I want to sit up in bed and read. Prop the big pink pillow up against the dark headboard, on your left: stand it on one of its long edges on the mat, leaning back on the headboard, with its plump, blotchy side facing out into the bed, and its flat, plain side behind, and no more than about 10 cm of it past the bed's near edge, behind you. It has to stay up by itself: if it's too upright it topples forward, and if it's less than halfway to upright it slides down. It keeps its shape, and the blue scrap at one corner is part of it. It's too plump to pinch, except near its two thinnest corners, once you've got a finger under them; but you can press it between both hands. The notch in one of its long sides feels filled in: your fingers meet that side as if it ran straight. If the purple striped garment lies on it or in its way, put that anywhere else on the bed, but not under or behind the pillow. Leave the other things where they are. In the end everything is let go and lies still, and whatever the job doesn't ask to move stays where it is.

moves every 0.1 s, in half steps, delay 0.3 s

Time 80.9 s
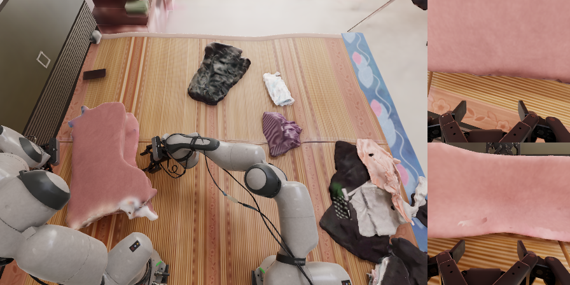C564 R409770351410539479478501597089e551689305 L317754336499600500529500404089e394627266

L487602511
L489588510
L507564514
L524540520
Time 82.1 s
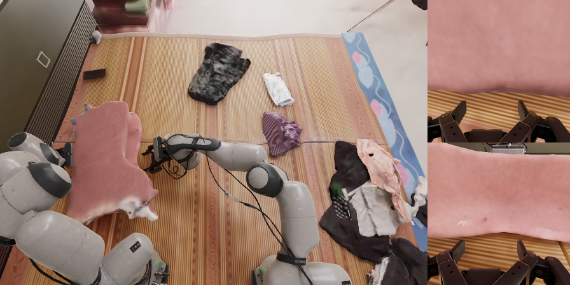C564 R411772351410540483482501598089e555689306 L320774343498600500523501403089e387636275

R531484477500516500500 L566514539497520495500
R530482481500512500500 L565516529497516495500
R521484483500508500500 L545508517497510495500
R512484484 L527502509497508495500
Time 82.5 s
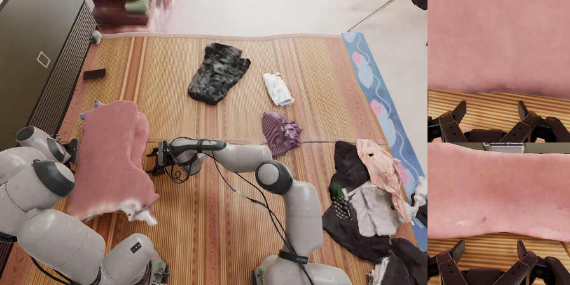C564 R415773350408539492492501600089e560689307 L324774349498600501516501401089e389637277

R504486484 L506474501497506495500
R501488486 L488448497497504495500
R503490488 L489448495497504495500
R504494491 L499426496497504495500
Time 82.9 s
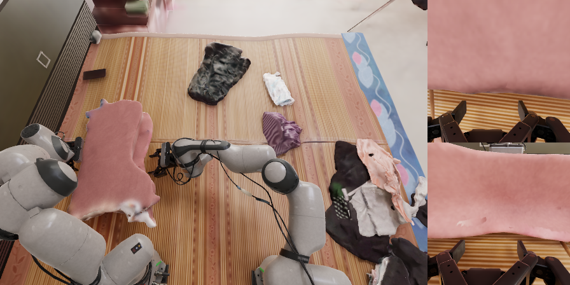C564 R418772349408539495495500600089e565689307 L327774352498600501512501401089e390636278

R508498492 L512414493497504495500
R509502496 L522402495498504493500
R509502498 L522420493498504493500
R508502500 L549438492500504494500
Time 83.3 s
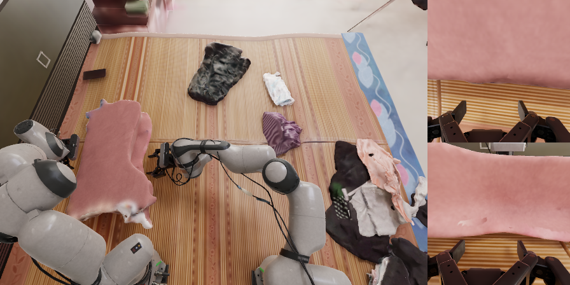C564 R417770348408539496496501600089e565689307 L325767352498600501512501401089e391635276

R504500501 L575456490500502494500
L600468488498502493500
L588476485498500493500
L593474482498500493500
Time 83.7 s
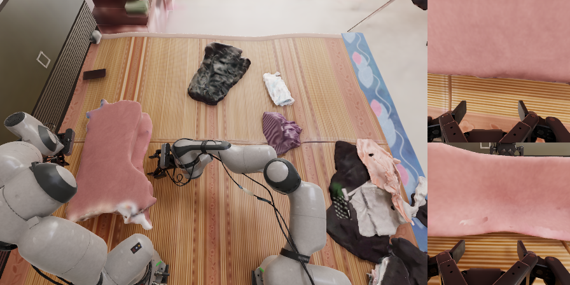C564 R419771347408539496496501600089e566689307 L326756353498600501511501401089e395630272

L596470481
L606468479500498494500
L589472481
L594470480
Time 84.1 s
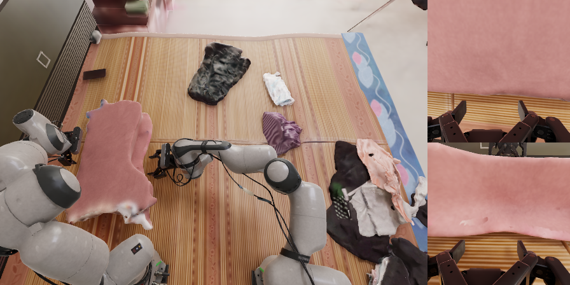C564 R419770347408539496496501600089e566689307 L339752353499600500509500400089e400625269

L596470481
L606470481500496494500
L589474483
L591472482
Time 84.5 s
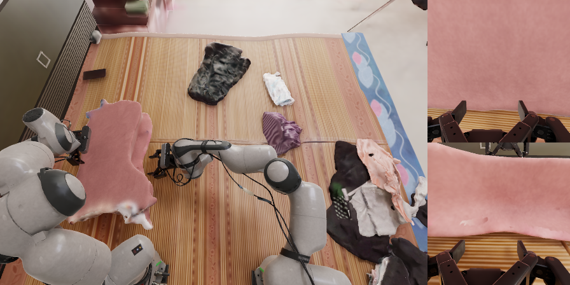C564 R419770347408539496496501600089e566689307 L350749352499600500509500400089e406622266

Re492490498 L594470480
Re490490498 L604468481
L587472481
R500504500 L592470480
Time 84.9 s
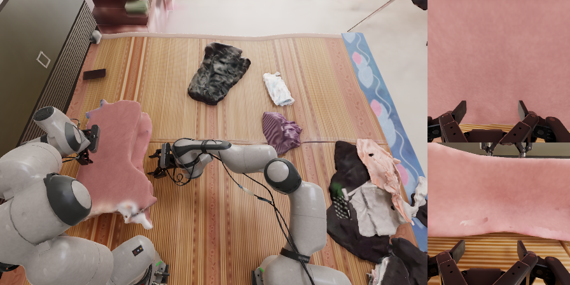C564 R419770347408539496496501600089e566688307 L360747352500600500509500400089e411619262

R498504500 L594470480500498494500
R498504501 L604468481500498494500
L587472481500498494500
L590472479500498494500
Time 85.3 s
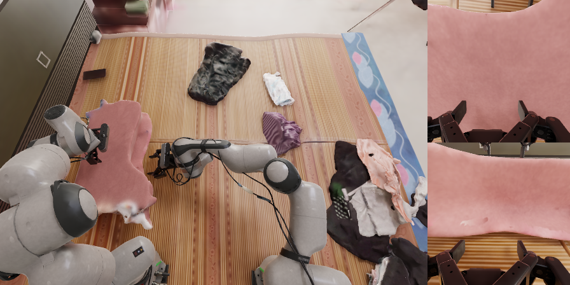C564 R419770347408540497497501600089e565687307 L372744352500600500509500400089e416616258

L592470480500496494500
L598470479500496494500
L585472482500498494500
L577474480
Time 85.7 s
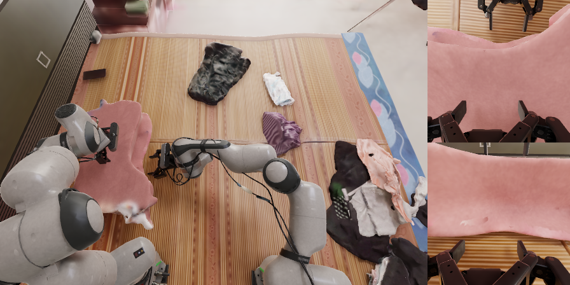C564 R419771347408540496496500600089e565687307 L383740352501600500509500400089e421615254

L566478482499498496500
L562480483499496496500
L558482484500496494500
L551482484500496494500
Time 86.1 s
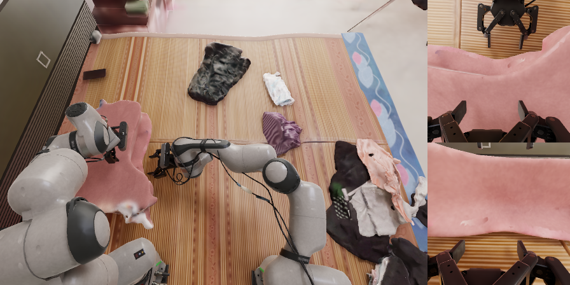C564 R419770347408540496496500600089e565687307 L394738351501600501509501400089e425613250

L543484484498498493500
L539486483498498493500
L539486485498498493500
L538488487500498494500
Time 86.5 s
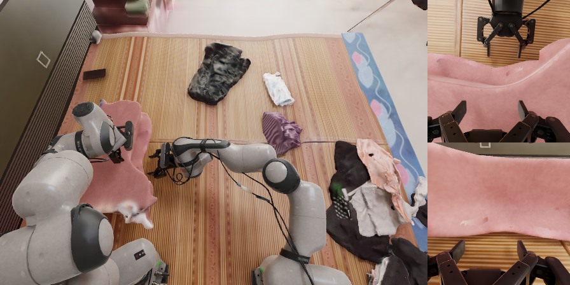C564 R419770347408540496496501600089e565687307 L400736351501600501509501400089e427613248

L538488487
L534488486
L528490486
L522490487
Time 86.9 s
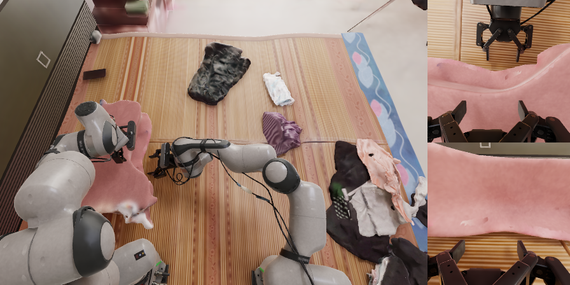C564 R419770347408540496496501600089e565687307 L403735350501600501509501400089e428613247

L519492488499498496500
L519492488499498496500
L519492488499498496500
L517492490
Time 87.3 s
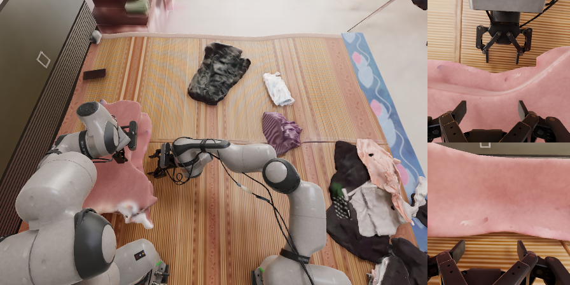C564 R419770347408540496496501600089e565687307 L404735350501600501509501400089e429612246

L510494492
L503496495
hold
hold
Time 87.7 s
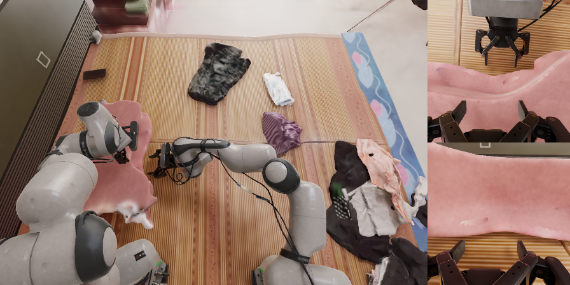C564 R419770347408540496496501600089e565687307 L407734349503600501510500400089e430612245

hold
hold
hold
hold
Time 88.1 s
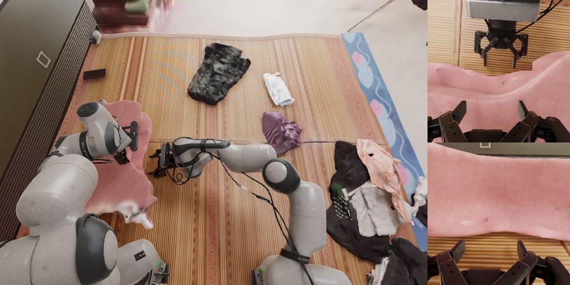C564 R419770347408540496496501600089e565687307 L407733348503600501510500401089e430612244

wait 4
R492500500503504513500 L482512491499500498500
R482502500506508524500 L466524479
R475492502510516527500 L454524476499498496500
R473486508513524524500 L452518478501498494500
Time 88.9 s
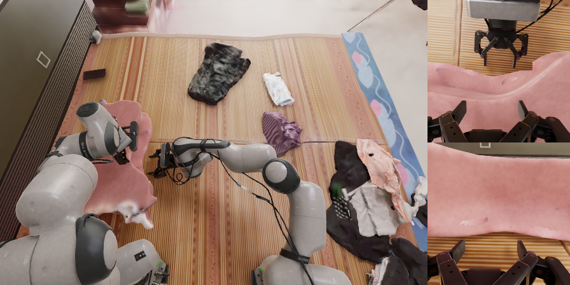C564 R418770347408539496496500600089e565688307 L407733348503600501510500401089e430612244

R470468511516528516500 L455508489504500493500
R467448510517526504500 L460502496504500491500
R476456506514522503500 L471500501504502493500
R473444501516520502500 L475500502502502490500
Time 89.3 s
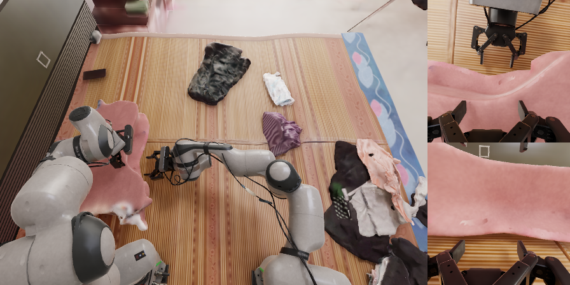C564 R414769346405530503502495600089e567700307 L401736344506600499511499401089e429612244

R468436498516520500500e472508495 L476498504502502490500
R459420490516518500500 L470488503501500486500
R447400481515512500500 L463480499500500485500
R439390479515504500500e441414504 L455470497500500484500
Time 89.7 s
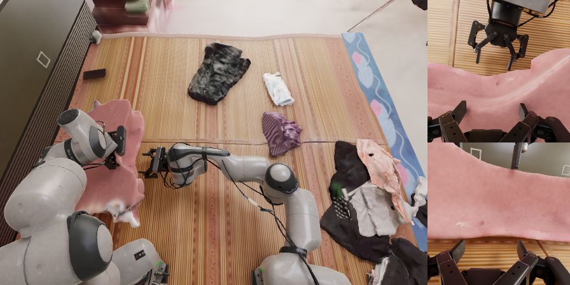C564 R410763349406529514511487599089e566709306 L397735344510600501511500401089e428612243

R438382484515500500500e439392503 L452462500500502482500
R435378490515498498500 L451460500501502480500
R430380491516496496500 L449460500499500479500
R425382496518498494500 L444462500499500479500
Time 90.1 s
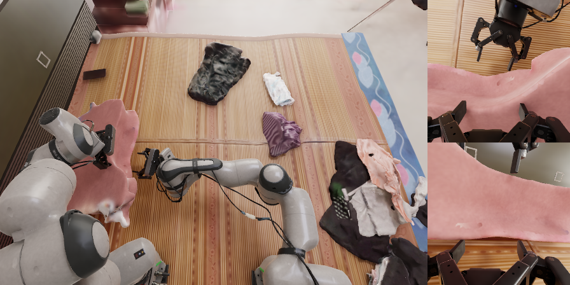C564 R404755347407529522517479596089e559706305 L388729343516599503511501401089e426612243

R422384497518498494500 L439464503499500479500
R418390498516498494500 L436466507499502479500
R416392499516500494500 L434468508499502479500
R435412504510502494500 L456482512498500483500
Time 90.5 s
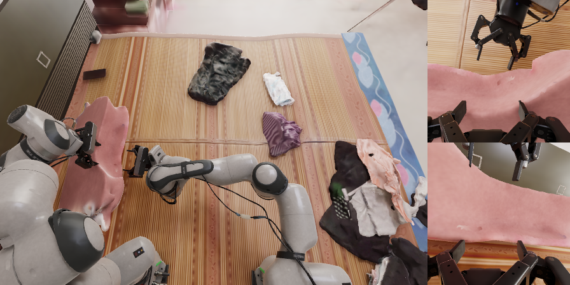C564 R395743346407530522513470595089e551694304 L378721340524597504511502401089e423612243

R434412510510502494500 L452482511498500483500
R431412514510502494500 L448480510499500481500
R446428517508502494500 L454486509498502485500
R444442519511504490500 L431482505500500485500
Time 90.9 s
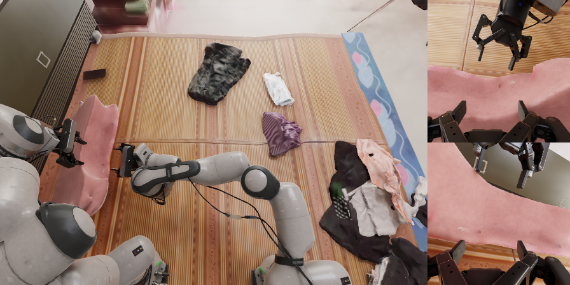C564 R386734343408532522509463592089e542685301 L369715339530595505511502401089e419613246

R441456520514504487500 L417478502500500485500
R459478525511506488500 L427482504499500489500
R454476528511504488500 L417484504500500490500
R448476526514504487500 L410484504501500488500
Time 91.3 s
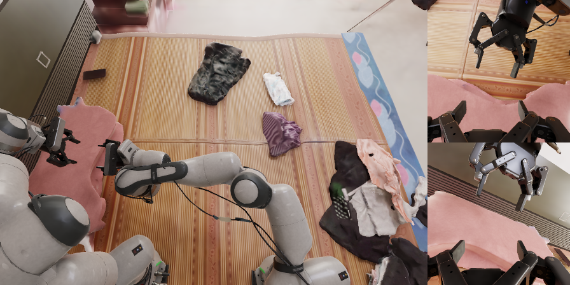C564 R374721341408533520504457590089e531675293 L362711339538592505511501401089e414615250

R461486532511504488500 L422488505500500490500
R462480528513504489500 L413490503499500489500
R468484527513502489500 L413492503498500491500
R474490529513502489500 L413492503500500494500
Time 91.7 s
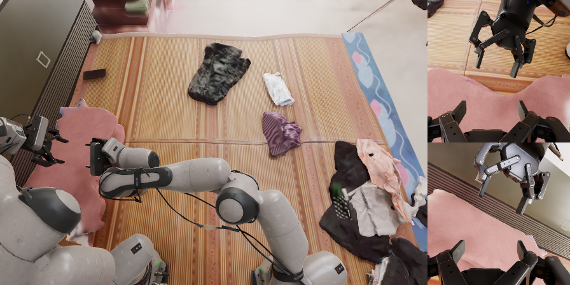C564 R367717340409535521501451587089e522670285 L353708338542590505511501401089e409617254

R484498529511504490500 L425496504
R489504526508504492500 L433500504
R492510525506504493500 L441504504
R496514524506504493500 L448504503
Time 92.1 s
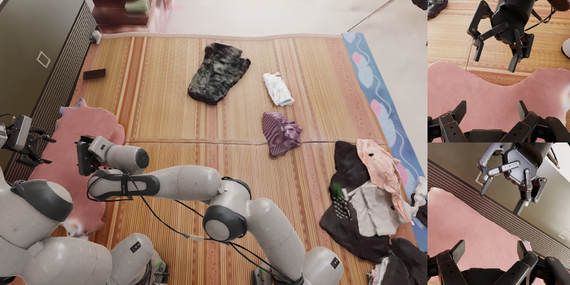C564 R360712340410538521497445583089e515669278 L343706337546589506511500401089e402620258

R498516524504504493500 L452506502
R499518522504504493500 L456506501
R500520523503504495500 L459506500
R501520521503504495500 L461506499
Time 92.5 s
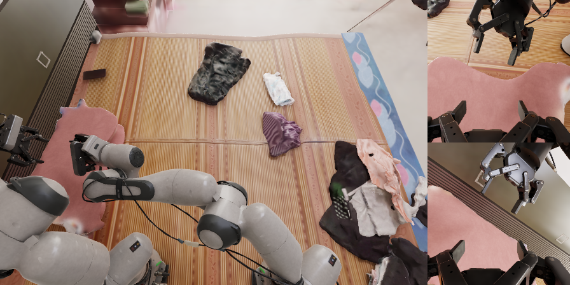C564 R357710341410538522495441581089e511670274 L337705337546589506511501401089e398623261

R501522521503504495500 L461506499
R501526521503504495500 L464508497
R503528521501506494500 L469508499
R505528522501506496500 L475508500
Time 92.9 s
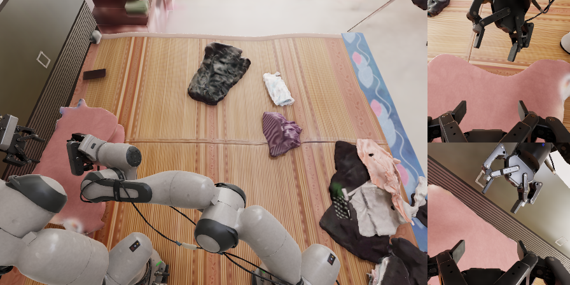C564 R356709341411539522493440579089e510671272 L333705337546589506511501401089e395624262

R507530522501506496500 L480508499
R507530522501506496500 L482508500
R509532523501506496500 L484508498
R506528518 L484508498
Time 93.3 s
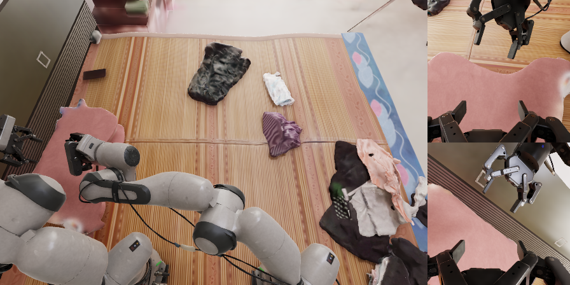C564 R355708341411540522492439579089e509671271 L331705337546588506511501401089e394625263

R503518511 L486506499
R500508506 L490506500
L494502500
R500494500
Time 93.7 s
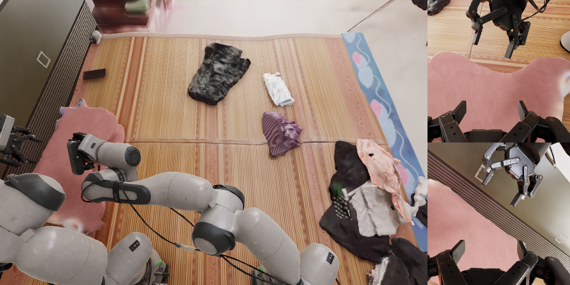C564 R356712343412541524493439579089e509672271 L330706336546588506511500401089e393626263

R500494500
hold
hold
hold
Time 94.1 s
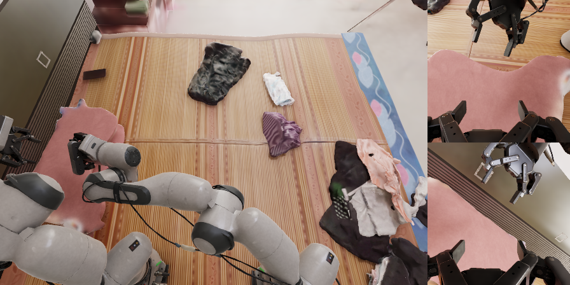C564 R356712343412541524493439579089e508673271 L329706337547588506511500401089e392627264

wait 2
R531512501491500502500 L507510471497494503500
R557522502483500502500 L512520443494488507500
R584534501477498502500 L518528418493482511500
R578526495482496498500 L517524426495482513500
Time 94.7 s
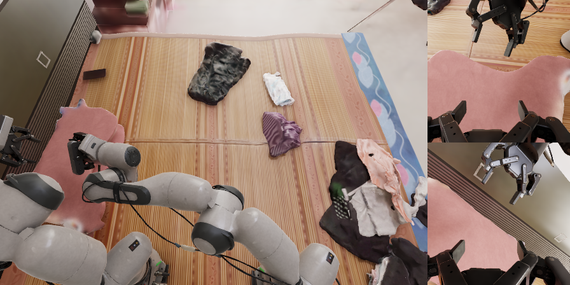C564 R356712344412541525494439579089e509673272 L329706337547588506511500401089e392626263

R584520484482494498500 L522524419494480515500
R587516474480494497500 L526526414494478517500
R595520468478494499500 L528532406493474519500
R581516471482492498500 L526528422496478516500
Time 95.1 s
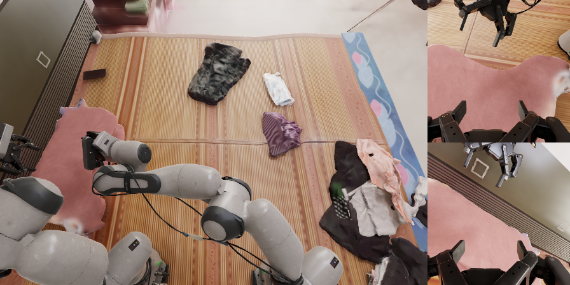C564 R364717348412541523498447585089e516670279 L329709328545589505517497401089e395623259

R587518474482492500500 L529528419496478516500
R591518473482494500500 L527530416496478517500
R599520475477494500500 L527534408493476519500
R580514477484494500500 L525528424496480516500
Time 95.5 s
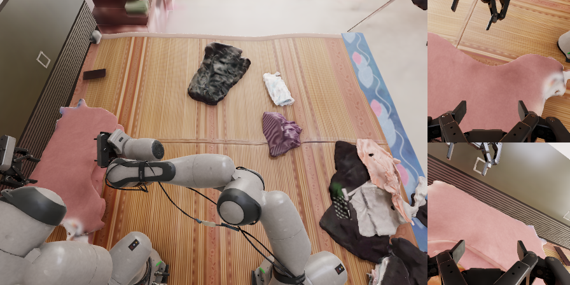C564 R375721348411543518498457590089e527666288 L331713317540591506526495404089e402618252

R580514477483494502500 L526528422496480516500
R581514475481494501500 L525528418496478517500
R589516475479494503500 L525532409495476519500
R571510479483494504500 L523526425498480518500
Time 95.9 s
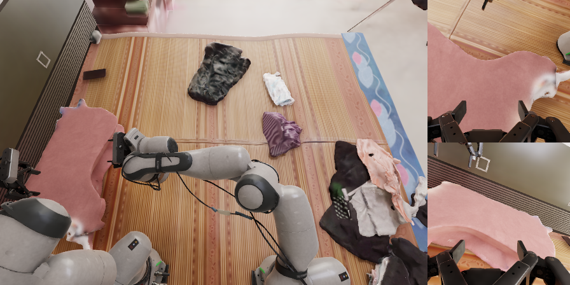C564 R389726349411544513498468595089e540664295 L334717305535594507536493407089e410615245

R573510479483492504500 L525526424498480518500
R576512478480492505500 L526528420496478517500
R582514477478492507500 L527532410495476519500
R565504479484492506500 L522526427498480516500
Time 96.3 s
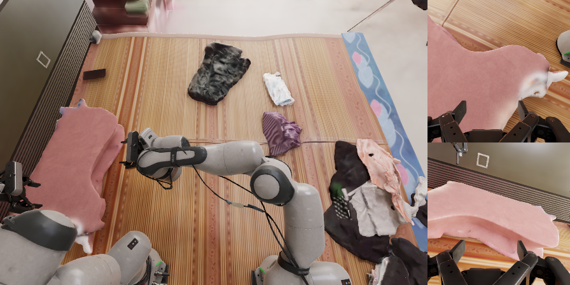C564 R399731349411545510499477597089e550664299 L336721295529595507543493410089e416613239

R565508479486492507500 L525526426498480518500
R565512477486492507500 L523526423498478518500
R572518477484492506500 L526530414495476519500
R557508479488492507500 L523524434498482516500
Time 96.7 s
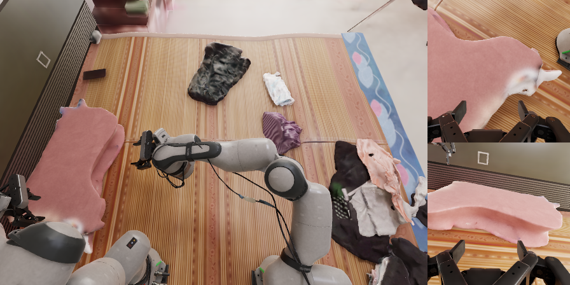C564 R410736349411546505499488599089e561665302 L338724284524597506552492415089e423612233

R556512481492492508500e572524510 L524524430498482518500
R555516479494490509500 L522526427497480520500
R559526478494490509500 L523532417495478519500
R546514481496490507500 L522526435498482516500
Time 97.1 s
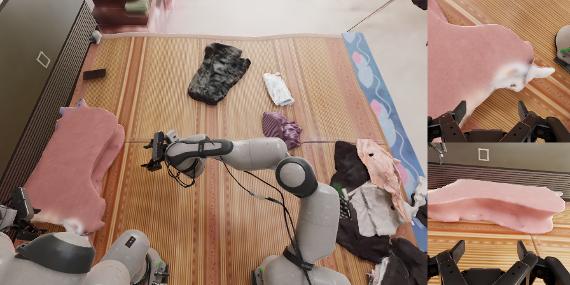C564 R421742348411546500499496600089e570667304 L340728272518598505560492420089e430612229

R546520481500488508500 L523526434498482516500
R546528481502488507500 L521526431498480518500
R552540480504486507500 L524530421497478520500
R542530482505488505500 L521524439500482518500
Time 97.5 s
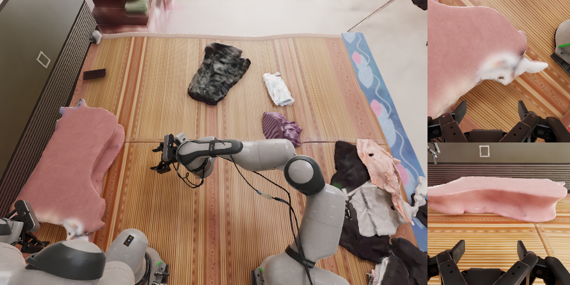C564 R430750347411545497498503600089e579672305 L343732260513599502568493427089e438613225

R543534484504488507500 L525532451500480516500
R543536484505488505500 L525540459500478516500
R549546484507486506500 L527550457498474516500
R539532485507488506500 L522542468499480512500
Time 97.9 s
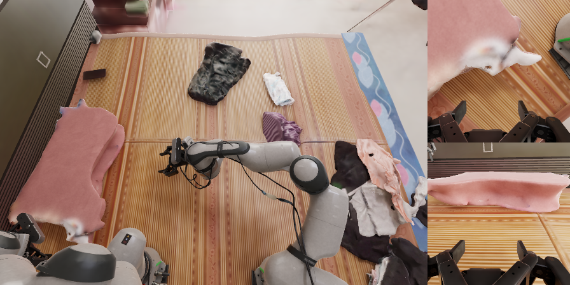C564 R436758345411544494495504600089e584677306 L344736250508600500574494433089e443613224

R541534485507488506500 L525552482501476511500
R543536484506488508500 L527560492501474511500
R549544484507486506500 L530574497502470509500
R540530487506488508500 L525562498500476506500
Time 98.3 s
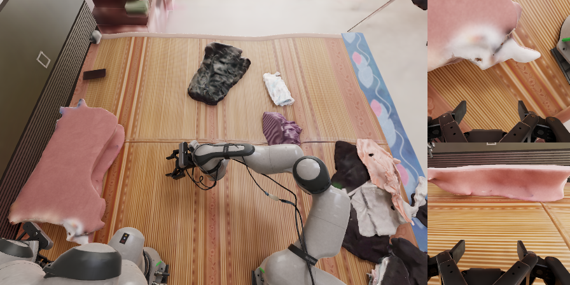C564 R443768344411545492493504600089e589682306 L348742243504600499581496442089e446614224

R525508492506490508500e531520493 L528570505500474506500
R508486494506492508500 L528576511499470506500
R499476496509492506500 L525566515499476506500
R495472495507492506500 L528558530499482504500
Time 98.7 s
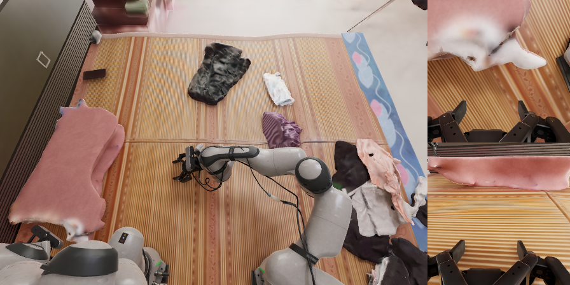C564 R451778342411544489490505599089e593686305 L352751242503600500589498454089e443613226

R497472497507492506500 L526548544501486504500
R497472497507494506500 L529534557503488505500
R498474500505494505500 L536526569503490505500
R500480500505496503500 L541516574502488500500
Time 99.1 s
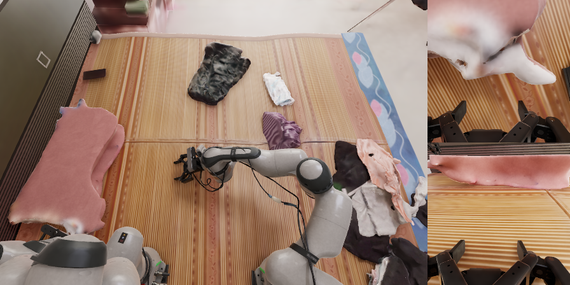C564 R451778342411544488489504599089e594688305 L355759244502600499593498462089e439612228

R504488499 L534510554504492507500
R504496499 L543508552504492507500e469558276
R503500497 L554506555506490508500e464592223
R503502497 L571502569509486506500e458636182
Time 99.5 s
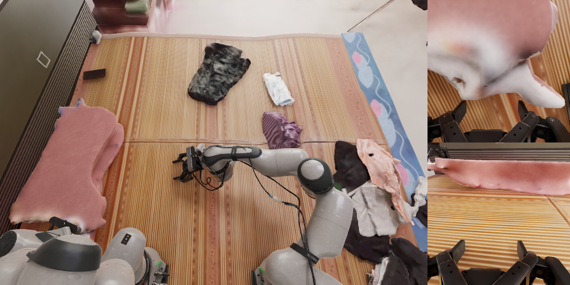C564 R450775342410542487486501599089e595688305 L359763251503600497594496467089e435612226

L586500585512482503500e443694150
L598502603514482501500e418762135
L606504619518482500500e387826152
L593504616521486497500e394820214
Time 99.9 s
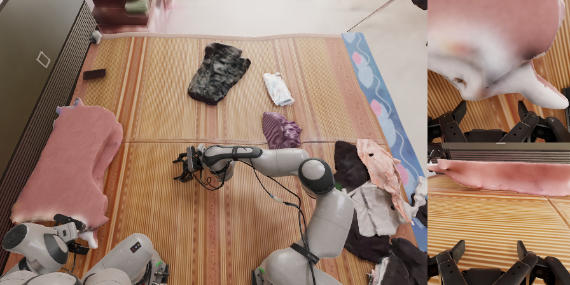C564 R450775342410541487486501599089e595688305 L361763252500600493595498470089e431617208

L592498634529486499500e383836275
L580492633534492496500
L570488631541498494500e439768388
L552460612542506490500e489690429
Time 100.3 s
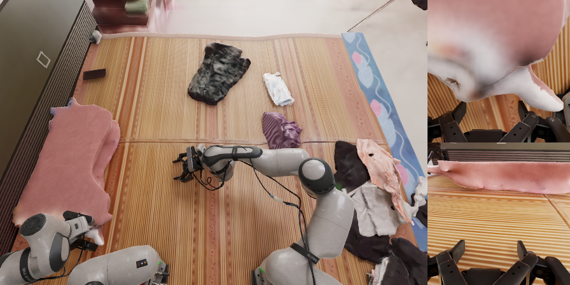C564 R451774342410542487486500599089e595687305 L367765252497599484598499479089e423639174

L538440571531514491500e520616460
L522428543522518493500
L504418534514528495500
L491416535512536495500e485504500
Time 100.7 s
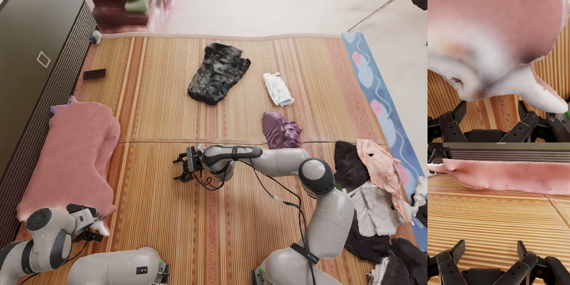C564 R451775342410542487486500599089e595687305 L371762261498600492598501482089e415669157

L488426538508536494500e467494506
L473440549505540495500
L462454561501542496500
L464468563499540496500
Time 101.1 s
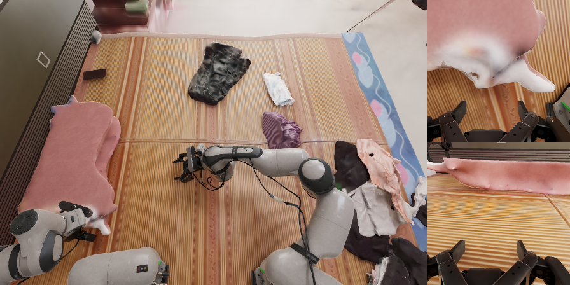C564 R451775342410542487486500599089e595687305 L368751263497600497596502473089e418673156

L458480570497540497500
L451490572494540499500e382444559
L442498574492540498500e386438568
L435504577492540500500
